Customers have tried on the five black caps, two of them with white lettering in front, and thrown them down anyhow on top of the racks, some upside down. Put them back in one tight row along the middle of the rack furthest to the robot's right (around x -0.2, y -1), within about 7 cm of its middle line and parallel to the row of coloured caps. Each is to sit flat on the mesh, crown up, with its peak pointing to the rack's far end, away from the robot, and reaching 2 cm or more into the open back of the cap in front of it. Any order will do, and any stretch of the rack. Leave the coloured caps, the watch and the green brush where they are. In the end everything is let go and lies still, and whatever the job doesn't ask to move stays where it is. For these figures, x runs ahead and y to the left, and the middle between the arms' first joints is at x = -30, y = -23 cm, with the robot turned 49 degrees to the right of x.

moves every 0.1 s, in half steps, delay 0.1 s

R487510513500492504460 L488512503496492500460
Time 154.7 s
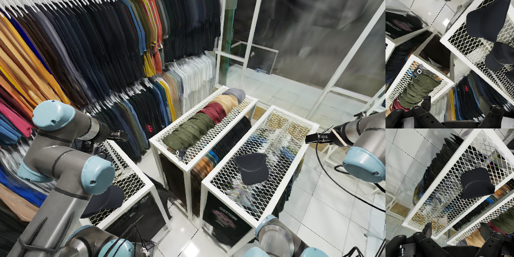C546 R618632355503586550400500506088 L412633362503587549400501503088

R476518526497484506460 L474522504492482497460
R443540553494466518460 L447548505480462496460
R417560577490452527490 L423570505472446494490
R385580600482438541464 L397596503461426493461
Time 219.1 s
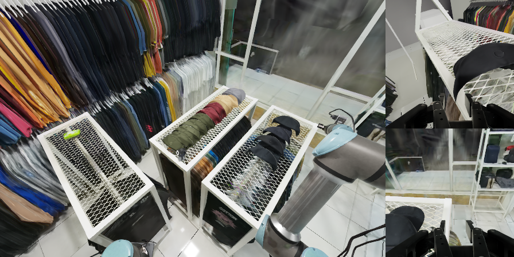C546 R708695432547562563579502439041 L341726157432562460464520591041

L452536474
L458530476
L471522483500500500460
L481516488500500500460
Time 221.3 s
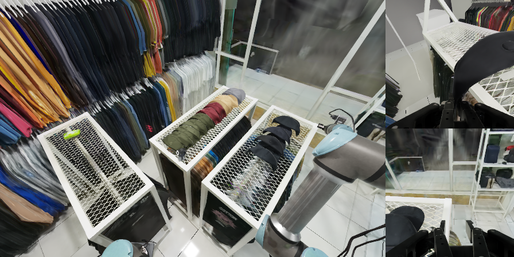C546 R708695432547562563579502439041 L353715141432562461465520592009

L611346494505496510492
L593324520509496515492
L567306556511498517492
L547294586514498519492
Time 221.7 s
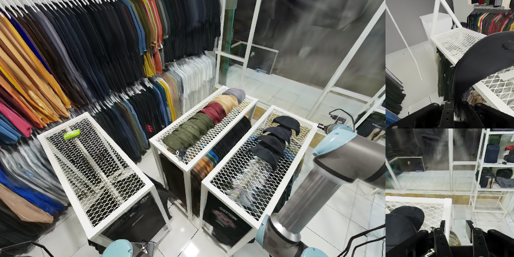C546 R708695432547562563579502439041 L367697139431561461463516592009

L524296619516502520492
L506302641516504521492
L490318664518508520492
L478332681518512520492
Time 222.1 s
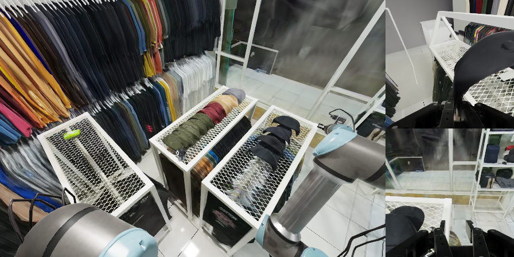C546 R708695432547562563579502439041 L370673151426557465463508592009

L471350698520516520492
L466366710521520518492
L462384722521526516492
L462400730521530516492
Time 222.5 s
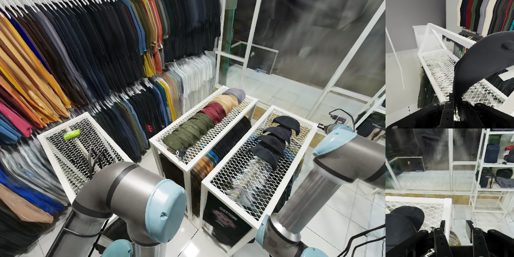C546 R708695432547562563579502439041 L367654173420554474468497595009

L463418736521536514492
L467432742519542512492
L470448746519548510492
L476460751517554510492
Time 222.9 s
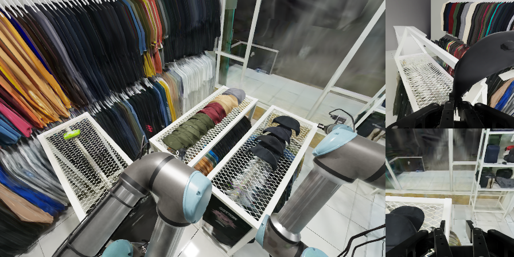C546 R708695432547562563579502439041 L362643201414550491482488598009

L484474754517562508492
L492482754516568505492
L504494755514576503492
L514500754512584503492
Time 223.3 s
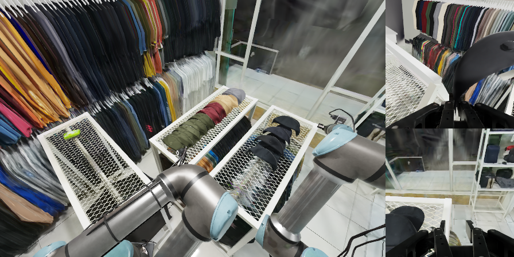C546 R708695432547562563579502439041 L359639231413547515507481598009

L530510754510592503492
L542516753508598503492
L559522748506604501492
L573526743504608500492
